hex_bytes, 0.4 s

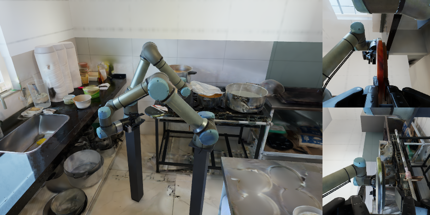R -135 737 1313, 79 0 61, -1 100 0, 53. L 14 736 1490, -61 2 -79, 2 100 1, 11. Camera 947, 0 45 89, 100 0 0

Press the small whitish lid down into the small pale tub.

BAA70974780080080067BB695F44905058BA8EFFE9
